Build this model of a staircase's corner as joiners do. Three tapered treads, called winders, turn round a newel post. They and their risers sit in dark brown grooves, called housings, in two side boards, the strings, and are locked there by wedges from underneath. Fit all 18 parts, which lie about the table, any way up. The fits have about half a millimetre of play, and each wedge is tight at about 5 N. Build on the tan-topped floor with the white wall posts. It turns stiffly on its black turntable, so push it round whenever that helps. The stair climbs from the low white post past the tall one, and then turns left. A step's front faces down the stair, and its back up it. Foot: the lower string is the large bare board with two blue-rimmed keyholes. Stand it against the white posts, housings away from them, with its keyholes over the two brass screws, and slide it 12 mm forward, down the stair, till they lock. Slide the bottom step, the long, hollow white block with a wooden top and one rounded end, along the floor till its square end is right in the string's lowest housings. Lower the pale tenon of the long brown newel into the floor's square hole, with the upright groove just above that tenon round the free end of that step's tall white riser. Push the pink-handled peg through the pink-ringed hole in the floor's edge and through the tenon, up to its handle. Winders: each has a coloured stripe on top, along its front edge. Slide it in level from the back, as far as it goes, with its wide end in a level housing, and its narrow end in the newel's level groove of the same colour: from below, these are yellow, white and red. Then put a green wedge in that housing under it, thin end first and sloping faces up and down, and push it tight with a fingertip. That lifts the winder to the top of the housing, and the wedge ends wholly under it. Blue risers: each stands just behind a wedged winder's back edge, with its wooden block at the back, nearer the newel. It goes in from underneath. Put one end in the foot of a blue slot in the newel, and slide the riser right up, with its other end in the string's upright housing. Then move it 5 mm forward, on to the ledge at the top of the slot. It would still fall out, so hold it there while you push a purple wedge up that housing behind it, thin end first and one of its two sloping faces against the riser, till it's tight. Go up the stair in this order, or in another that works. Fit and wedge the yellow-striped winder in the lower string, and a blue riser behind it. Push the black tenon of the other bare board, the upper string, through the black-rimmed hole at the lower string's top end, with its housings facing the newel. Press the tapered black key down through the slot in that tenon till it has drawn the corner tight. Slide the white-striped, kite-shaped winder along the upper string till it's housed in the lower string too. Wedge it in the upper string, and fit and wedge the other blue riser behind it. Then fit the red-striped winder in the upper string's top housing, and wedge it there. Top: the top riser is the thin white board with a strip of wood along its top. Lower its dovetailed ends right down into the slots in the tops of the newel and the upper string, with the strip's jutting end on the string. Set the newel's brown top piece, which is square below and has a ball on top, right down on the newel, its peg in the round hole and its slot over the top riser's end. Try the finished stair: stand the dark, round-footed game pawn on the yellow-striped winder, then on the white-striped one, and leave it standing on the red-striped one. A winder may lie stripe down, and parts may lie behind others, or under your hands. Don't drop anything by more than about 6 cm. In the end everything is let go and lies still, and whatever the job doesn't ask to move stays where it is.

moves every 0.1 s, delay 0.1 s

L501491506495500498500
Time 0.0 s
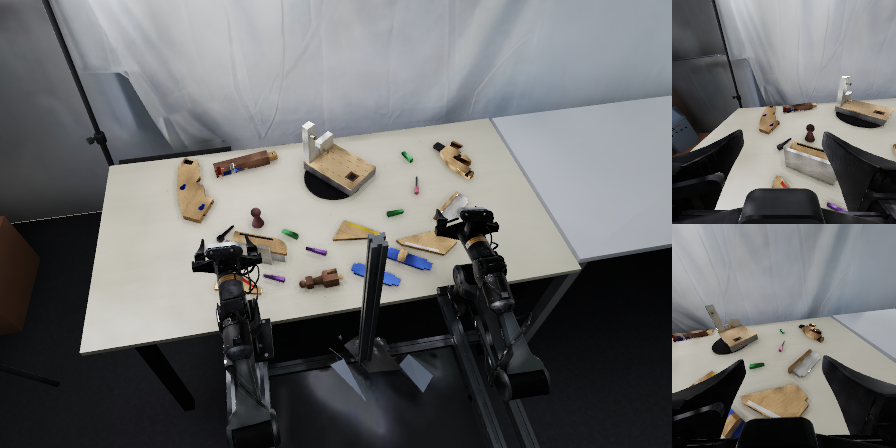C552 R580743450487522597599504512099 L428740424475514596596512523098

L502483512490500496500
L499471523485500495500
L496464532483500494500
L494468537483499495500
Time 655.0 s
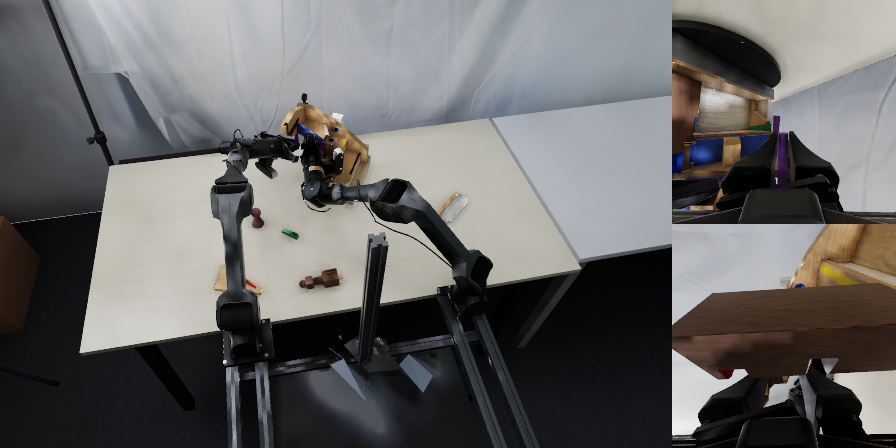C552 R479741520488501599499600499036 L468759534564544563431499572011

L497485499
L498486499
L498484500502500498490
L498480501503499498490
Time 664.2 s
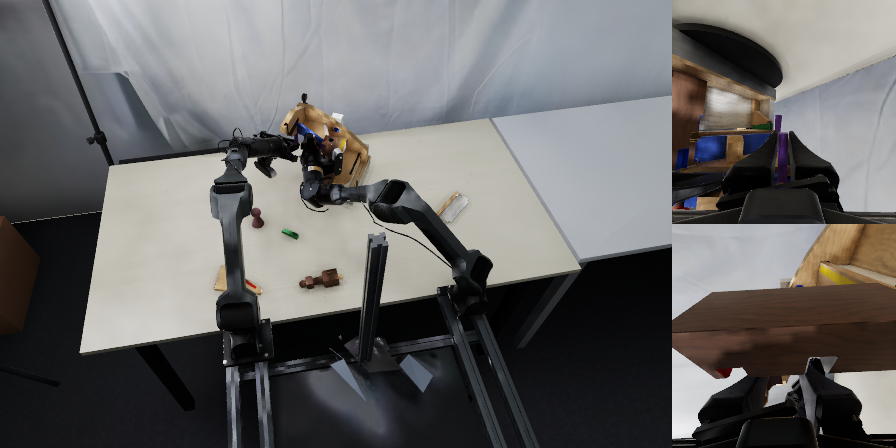C552 R479741520490500600499600499036 L468759533565545561432500573011

R506498503
R506498503
R506498503
R506498503
R505498503
R505498503
R505498503
R505498503
R505498503
R505498503
R505498502
R505498502
R505499502
R505499502
R505498502 L500500501
R504498502 L499499501
R505498502 L499496501501500500490
R505498502 L499494502
R504499502 L499491503502500500490
R505499502 L500489503
R505499502 L500489503
R505498502 L499486503502499499490
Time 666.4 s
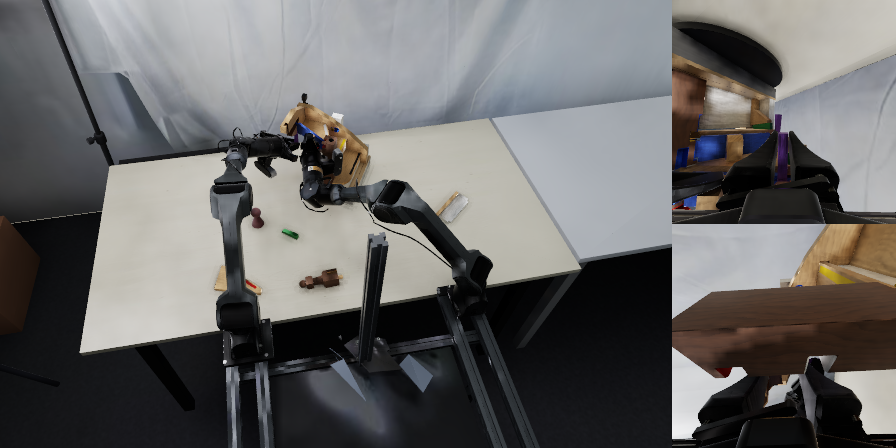C552 R479741520490501600499600499036 L468758533565545561432500573011

R504499502 L499485503
R504499502 L498485503503499500490
R505499502 L498482503503499500490
R504498502 L498479504504499500490
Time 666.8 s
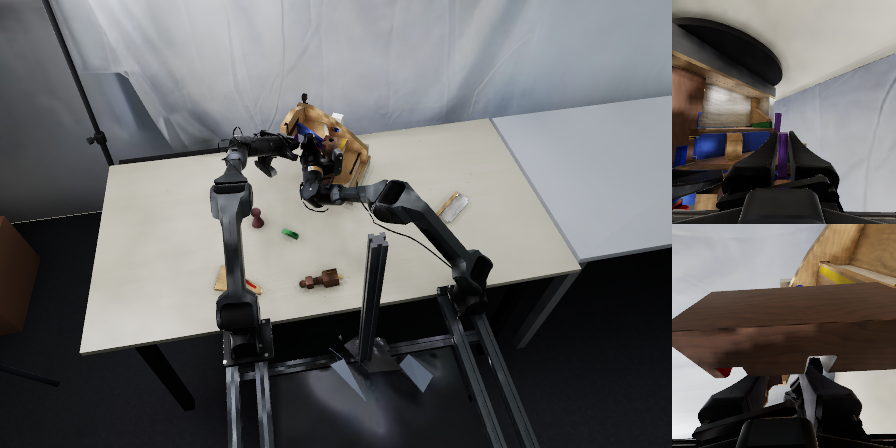C552 R479741520490500600499600499036 L468758533565545561431500573011

R504499502 L498479503504499499490
R505499502 L498481503503500500490
R504499502 L498482503503500500490
R504499502 L498488502
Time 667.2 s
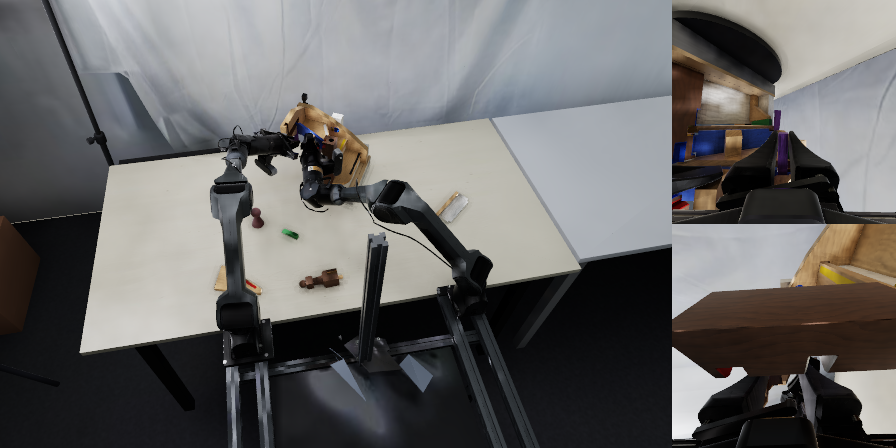C552 R479741520490500600499600500036 L468756534565544562431499573011

R504499502 L499492501501500500490
R504499502 L500495500
R504499502 L500497499500501500490
R504499502 L500497500
R504499502 L500496500
R504499502 L500496499
R504499502 L500496499
R503499502 L500496500
R503499502 L500496500
R503499502 L500496500
R503499502 L500496499
R502500501500500500490 L500496500
R501500501500499500490 L500496500
R500500500500498500490 L500496500
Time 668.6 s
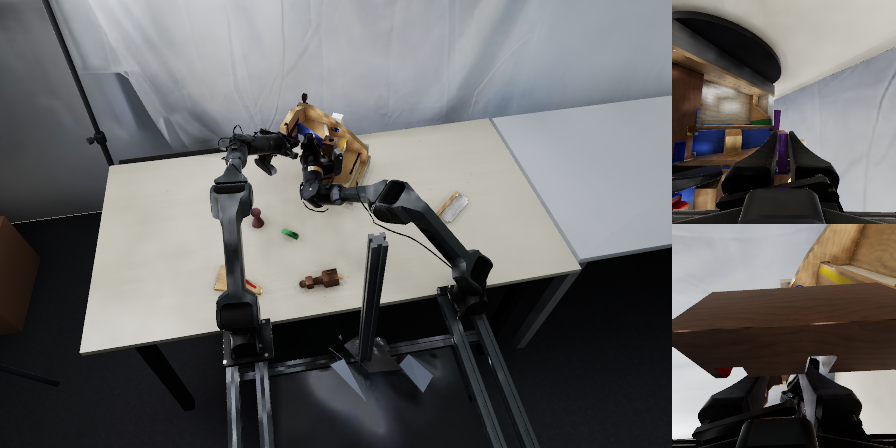C552 R479741520490500600499600500036 L468756534565545562431499573011

R499501500499497500490 L500497500
R498501500499496500490 L500496500
R496502499499496500490 L500497500
R496502499499496499490 L500497500
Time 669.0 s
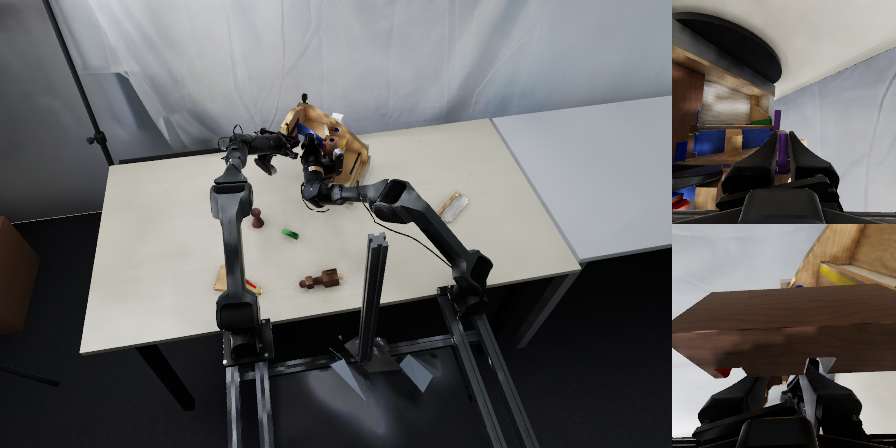C552 R480741520489500599499600500036 L468756533565545561432499573011

R496501500499497499490 L500497501
R496501500499497499490 L500497501
R496502500499497499490 L500497501
R496502500499497500490 L500497501
R496502500499497500490 L500497501
R496502500499497499490 L500497501
R496502499499497499490 L500497501
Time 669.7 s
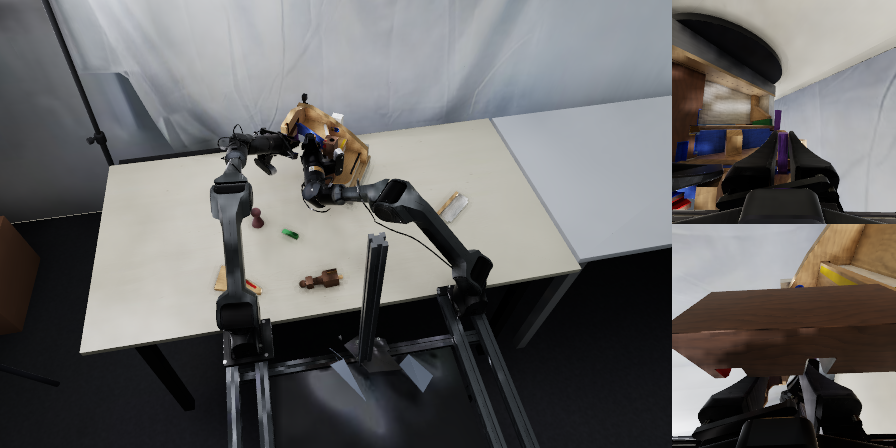C552 R480741520489500599499600500036 L468756533565545561432499573011

R493503498499496499490 L500497500
R491503497498495499490 L500498500
R489504496498494498490 L500498501
R486505495498494498490 L500498501
R486505495498494498490 L500497500
R487505495498494498490 L500497501
R487505495498494498490 L500498501
R487505495498494498490 L500498500
R487505495498494498490 L500498500
R487505495498494498490 L500498501
R487505495498494498490 L500498501
R488505495498495498490 L500498500
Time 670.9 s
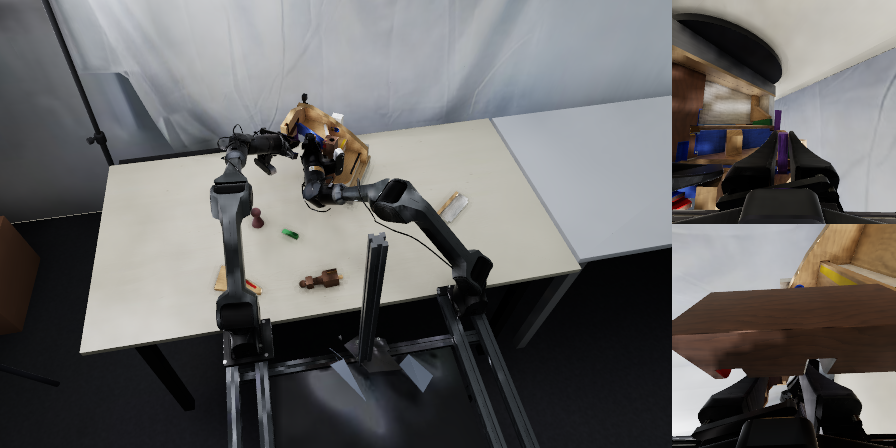C552 R479741520488501599499600499036 L468756533565545561432499573011

R488504495498495498490 L500498500
R488504495499495498490 L500498500
R488504495499495498490 L500497500
R489504495498496498490 L500498500
R489504495498496498490 L500498500
R488504495499495498490 L500497500
R489504495499496498490 L500497500
R489505495498496498490 L500498500
R488504495498496498490 L500498500
R488504495498496498490 L500498500
R489504495499496498490 L500497500
R488504495499496498490 L500497500
R489504495498496499490 L500498500
R489504495498496498490 L500498500
R488504495499496498490 L500498500
R488504495499496498490 L500497500
R489504495498496498490 L500498500
R489504495498496498490 L499498501
R488504495499496498490 L497497501501498499490
R489504495499496498490 L497490502502498499490
R489504495498496498490 L497484503504498499490
R489504495498496498490 L498477503505498498490
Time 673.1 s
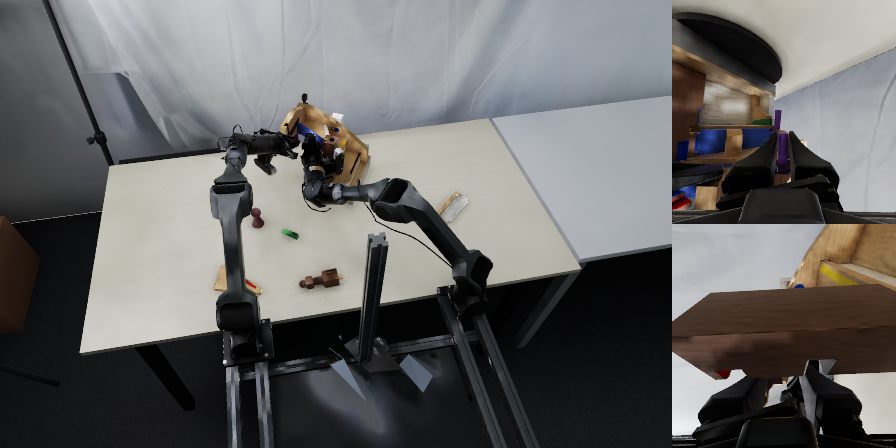C552 R479741520488501599499600499036 L468756533565545561432500573011

R488504495499496498490 L498470503506498498490
R488504495499496498490 L499466503507498498490
R489504495499496498490 L499460504508498497490
R489504495498496498490 L499454504509498497490
R489504495498496498490 L499448504511498496490
R489504495499496498490 L499449504511498496490
R489504495499496498490 L499449504510498497490
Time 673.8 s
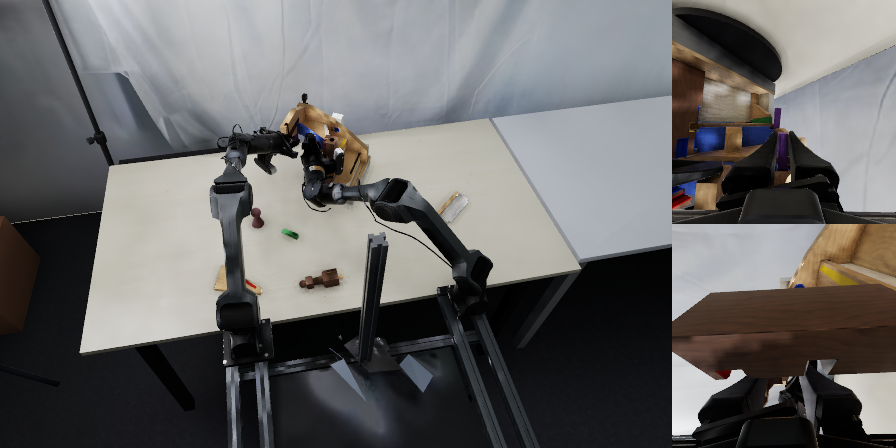C552 R479741520488501599499600499036 L468755533565544562432500573011

R489504495498496498490 L499458504509498498490
R489505495498496498490 L499466503507498498490
R489505495499496498490 L499476502505499499490
R489504495499496498490 L500485501503499499490
R489504495498496498490 L500485501503499499490
R489505495498496498490 L500491501502500500490
R489504495499496498490 L500497500501500500490
R489504495499496498490 L500501499500500500490
R489505495498496498490 L500504499
R489505495498496498490 L500503499
R489505495499496499490 L500506499499500501490
R489504495499496499490 L500509498
R489504495498496499490 L500511498498500501490
R489504495498496499490 L500514497497500501490
R489504495499496499490 L501516497497501501490
R489504495499496499490 L501516497497501502490
R489504495499496499490 L500516497497501502490
R489504495499496499490 L500516497497501502490
R489504495498496499490 L500516497497501502490
R489504495498496499490 L501516497497501501490
R489504495499496499490 L501516497497501501490
R489504495499496499490 L501516497497501501490
R489504495499496499490 L501516497497501501490
R489504495499496499490 L500516497497501501490
R489504495498496499490 L501516497497501501490
R489504495498496499490 L501516497497501501490
R489504495499496499490 L501515497497501501490
R489504495499496499490 L501516497497501501490
R489504495498496499490 L501516497497501501490
R489504495499496499490 L501516497497501501490
R489504495499496499490 L500516497497501501490
R489504495498496499490 L501516497497501501490
R489504495498496499490 L501515497497500501490
R489504495499496499490 L501514497497501501490
R489504495499496499490 L500515497497500501490
R489504495499496499490 L500515497
R489504495499496499490 L500515497497500501490
R489504495498496499490 L500515497497500501490
R489504495499496499490 L500515497497500501490
R489504495499496499490 L500514497
R489504495499496499490 L499513497
R489504495499496499490 L499513497
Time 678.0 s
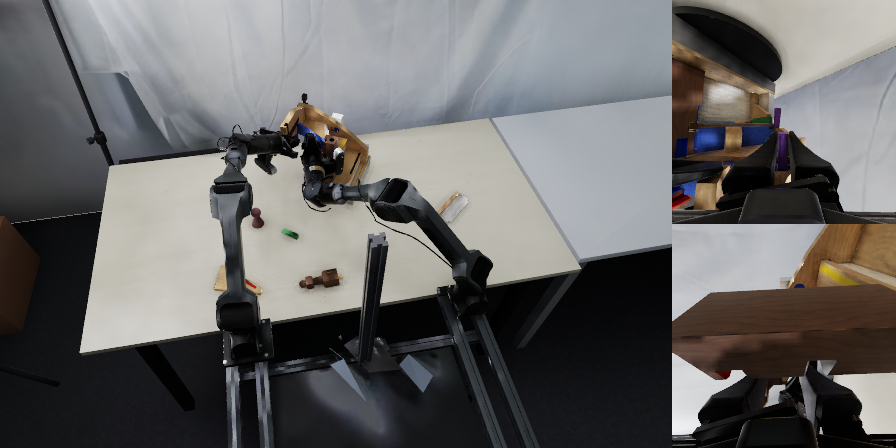C552 R479741520487501599499600499036 L468756533565544562431500573011

R489504495498496499490 L499512497
R489504495499496499490 L499512498
R489504495499496499490 L499513498
R489504495498496499490 L501506498499501501490
R489504495499496499490 L502500499500501501490
R489504495499496499490 L502497500501501500490
R489504495499496499490 L502493500502501500490
R489504495499496499490 L502494500502501500528
R489504495498496499490 L502494500502501500528
R489504495498496499490 L502494500502501500520
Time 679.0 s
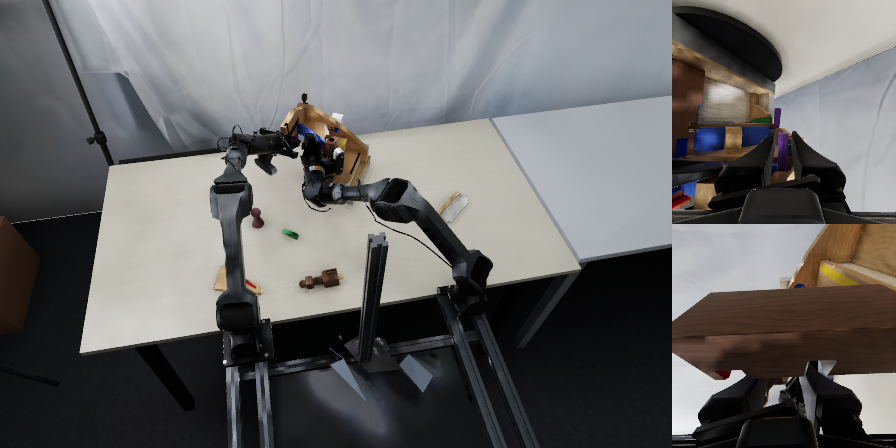C552 R479741520487501599499600499036 L468756533565544562431500573036

R489504495499496499490 L502493501
R489504495499496499490 L502493501
R489504495499496499490 L502493501
R489504495499496499490 L502492501
R489504495498496499490 L502492501
R489504495498496499490 L502492501
R489504495499496499490 L496486495
R489504495499496499490 L490480489
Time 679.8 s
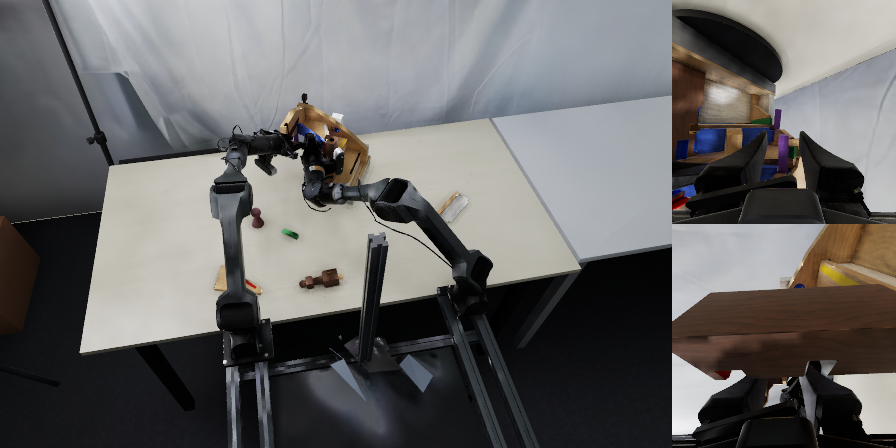C552 R479741520487501599499600499036 L468757533565544561431500573038

R489504495499496499490 L489478488503500499500
R489504495498496499490 L490476491504500499500
R489504495498496499490 L493478493504501499500
R489504495499496499490 L496480493503502499500
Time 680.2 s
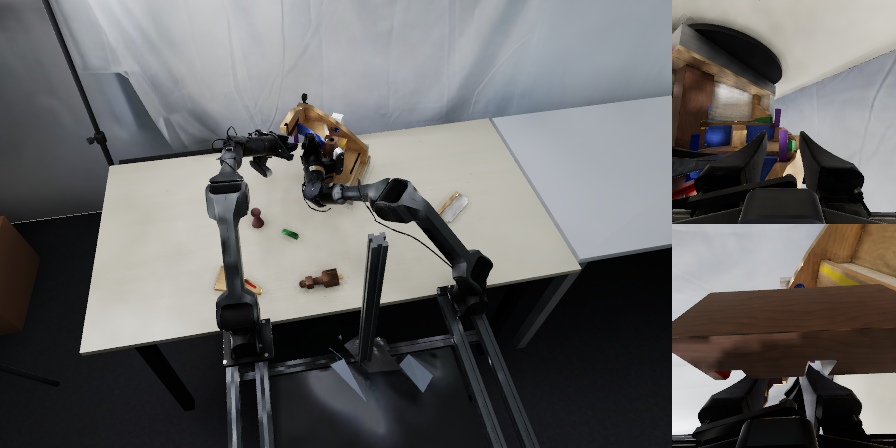C552 R479741520487501599499600499036 L464755530564545562431500572038

R489504495499496499490 L497481493503502499500
R489504495499496499490 L497482493503501499500
R489504495499496499490 L498483495503501499500
R489504495498496499490 L500484497503501499500
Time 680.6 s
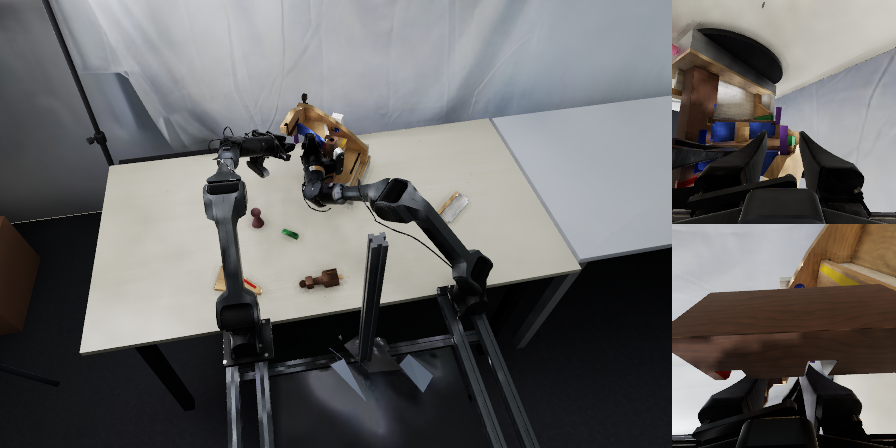C552 R479741520487501599499600499036 L462753528565545562431500572038

R489504495498496499490 L501484499503501499500
R489504495499496499490 L502484499503502499500
R489504495499496499490 L502484499503502498500
R489504495498496499490 L502484499503501498500
R489504495499496499490 L501485500503501499500
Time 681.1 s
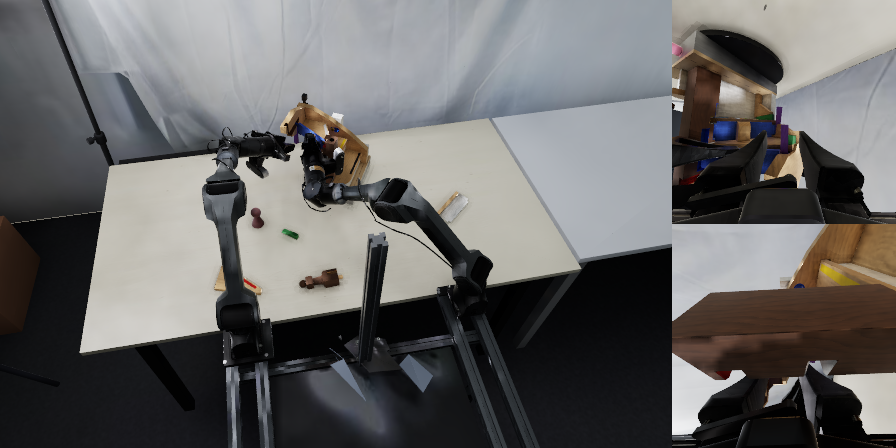C552 R479741520487501599499600499036 L462753527565545562431501572038

R489504495499496499490 L501485500503501499500
R489504495499496499490 L501485500503501499500
R489504495499496499490 L501485500503501499500
R489504495499496499490 L501485500503501499500
R489504495499496499490 L501485500503501499500
R489504495498496499490 L501486500503501499500
R490504495499496499490 L501489501
R490504495499496499490 L501492501
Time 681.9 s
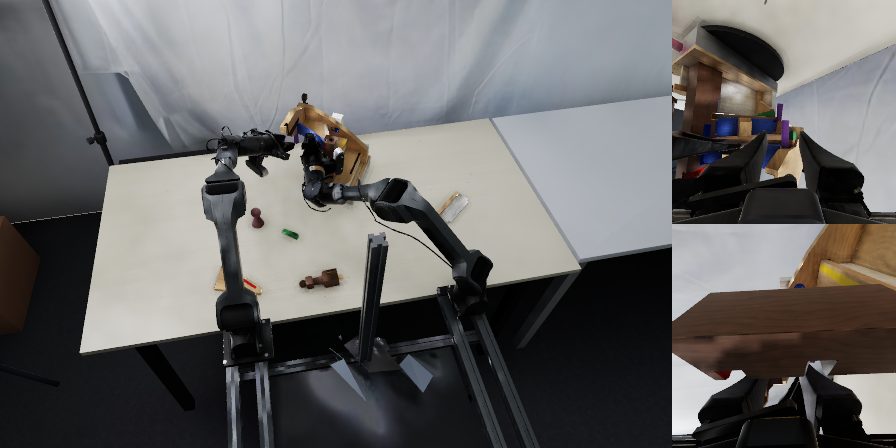C552 R479741520487501599499600499036 L462751527566543562431500573038

R490504495499496499490 L501495501
R490504495498496499490 L501495501
R490504495498497499490 L501495501
R488505494498496499490 L501495501
R485506492498495498490 L501495501
R484507491498495498490 L501495501
R483507489498495498490 L500496501
R483507490498495498528 L500497501
